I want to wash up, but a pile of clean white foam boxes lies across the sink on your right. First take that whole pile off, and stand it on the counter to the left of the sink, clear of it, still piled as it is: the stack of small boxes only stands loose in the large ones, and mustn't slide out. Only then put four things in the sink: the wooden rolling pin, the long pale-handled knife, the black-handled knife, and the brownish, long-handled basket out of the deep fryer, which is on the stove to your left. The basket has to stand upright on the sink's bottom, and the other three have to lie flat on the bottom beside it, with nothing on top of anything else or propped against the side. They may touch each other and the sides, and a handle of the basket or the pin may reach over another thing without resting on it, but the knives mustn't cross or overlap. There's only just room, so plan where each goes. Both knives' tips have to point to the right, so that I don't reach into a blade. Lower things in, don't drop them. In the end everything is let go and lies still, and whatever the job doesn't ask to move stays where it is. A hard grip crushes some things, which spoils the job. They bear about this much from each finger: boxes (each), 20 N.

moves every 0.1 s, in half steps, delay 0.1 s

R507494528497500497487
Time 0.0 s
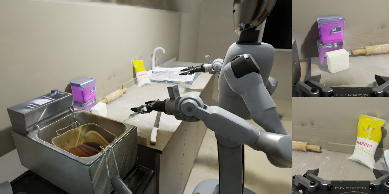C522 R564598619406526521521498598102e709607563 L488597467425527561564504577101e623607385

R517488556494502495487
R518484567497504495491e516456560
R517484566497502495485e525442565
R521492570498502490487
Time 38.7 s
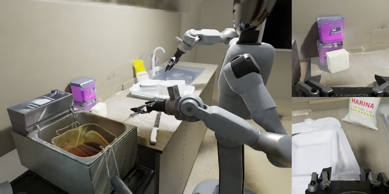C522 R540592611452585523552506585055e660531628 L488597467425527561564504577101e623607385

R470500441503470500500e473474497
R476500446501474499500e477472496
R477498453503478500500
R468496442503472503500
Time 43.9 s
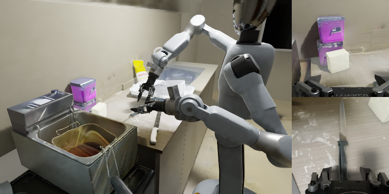C522 R492623522460584463423491564055e586510592 L488597467425527561564504577101e623607385

R480542480
R482536484
R484534488e482546502
R485532490e485550508
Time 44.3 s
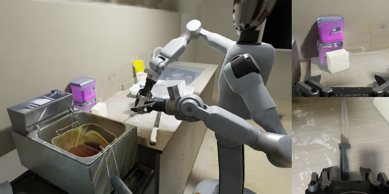C522 R488631518460584463423491563055e580518590 L488597467425527561564504577101e623607385

R492518491499502499460
R496504502499502499460
R499500501500500500460
R500502500500500500475
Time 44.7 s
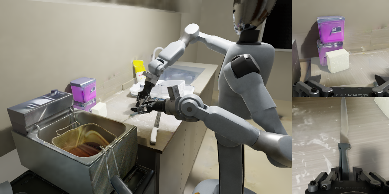C522 R487634517460584463423491563027e579523591 L488597467425527561564504577101e623607385

R500502500500500500475
R500502503500500500475
R500474503
R502446504
R503420505500506500490
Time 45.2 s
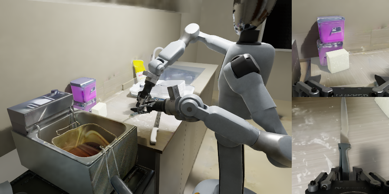C522 R487632517461584463423492563027e580522591 L488597467425527561564504577101e623607385

R506416508500510500490
R516414509500518503490
R525410514500526503490
R533408511500526500490
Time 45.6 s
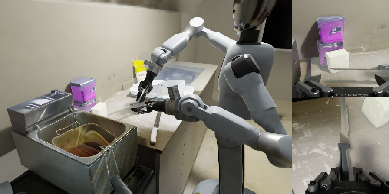C522 R489615520457584468431492572027e586512593 L488597467425527561564504577101e623607385

R533408511501528501490e552422493
R532408512500528503490e555412480
R532410515503528503490
R518448513503516503490
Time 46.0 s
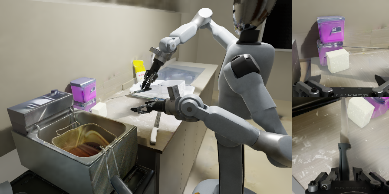C522 R496597522451584478448493585027e596499593 L488597467425527561564504577101e623607385

R506480502
hold
hold
hold
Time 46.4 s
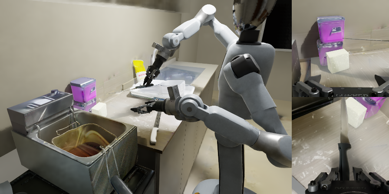C522 R498593523450584480452492587027e599494592 L488597467425527561564504577101e623607385

hold
R517498526499516501490
R534494549496532502490
R530498535497520500490
R532498534500520500490e534474498
R540496549499532501490e543470500
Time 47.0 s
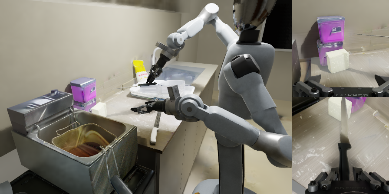C522 R503592530446583487467494594027e605492595 L488597467425527561564504577101e623607385

R529496537499520501490
R532498536497520500490
R538494550496532502490
R530496535499520501490
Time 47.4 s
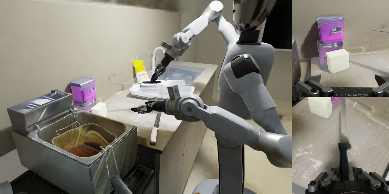C522 R509591539444583496487495599027e612489596 L488597467425527561564504577101e623607385

R532498534500520500490e523510526
R538496550497530500490e529518537
R529498528496518502490
R529498531496520502490
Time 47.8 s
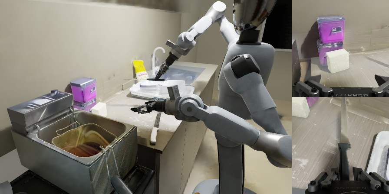C522 R515590548443582505504496600027e618489601 L488597467425527561564504577101e623607385

R537496549496528502490
R531496541499522501490e521536543
R530500535496520502490e513564560
R536502543495526503490
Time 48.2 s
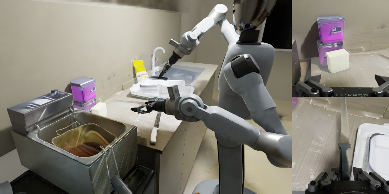C522 R521590557443581514520497598027e623493606 L488597467425527561564504577101e623607385

R532502539496522502490
R531500538496520502490e521552540
R535500550495526503490e529552539
R532502545496522502490
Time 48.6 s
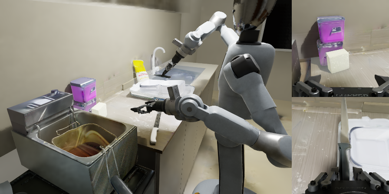C522 R529590568445581523540501592027e628505617 L488597467425527561564504577101e623607385

R531502544496522502490
R534500555496526502490
R534502552496522502490
R531502552496522504490
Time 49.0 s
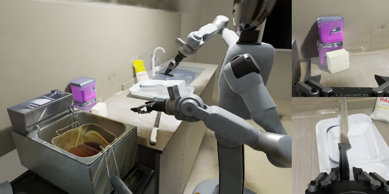C522 R535590579449580530555504583027e635511621 L488597467425527561564504577101e623607385

R533502559497524503490
R532502555497522503490
R532502555497522503490
R535504560497524503490
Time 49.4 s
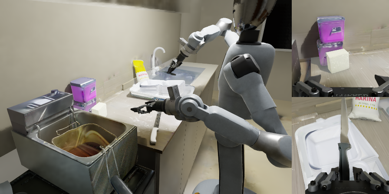C522 R541590589452580536567507574027e642514624 L488597467425527561564504577101e623607385

R530502556497522503490
R530502556497522503490
R533502562497524503490
R533504556497522503490
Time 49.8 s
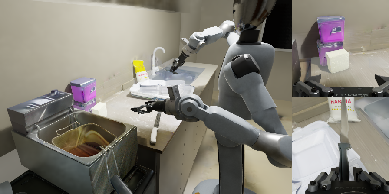C522 R549591602457580543579510560027e652519626 L488597467425527561564504577101e623607385

R530504556497522503490
R532506560496524502490
R530508559496522502490
R530510559497522503490e535510497
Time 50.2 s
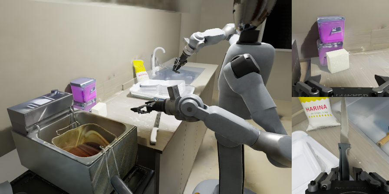C522 R555592614463580547588513546027e659524627 L488597467425527561564504577101e623607385

R533512562499524501490e532508497
R529510558499520501490
R530514556497520500490
R533518559497522500490
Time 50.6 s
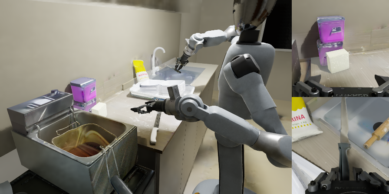C522 R561594625469580551593515534027e665527626 L488597467425527561564504577101e623607385

R530516556499520501490
R532520555497520500490
R534526558497522497490e517504496
R532526555499520499490e514500496
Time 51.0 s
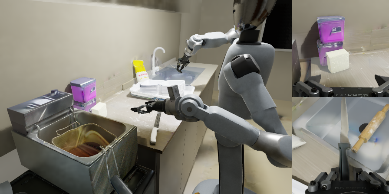C522 R568598637477581554597515518027e671531626 L488597467425527561564504577101e623607385

R529522555499518499490
R532526558499520499490
R529526555499520499490
R530532551497518497490
